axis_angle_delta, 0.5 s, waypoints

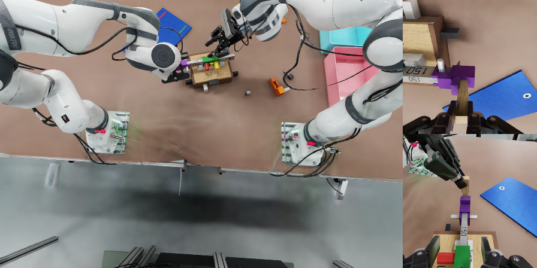R 346 6 202, -19 76 -62, 97 24 0, 57. L 297 161 192, 51 3 -86, -24 96 -11, 16. Camera -246 9 1035, 22 1 -98, 6 -100 0

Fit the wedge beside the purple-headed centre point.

right position: 0.0 0.0 0.0; gripper: 5.6
left position: 0.0 -0.1 -0.4; rotation: 0.02 0.96 -0.29 0.2; gripper: 0.0
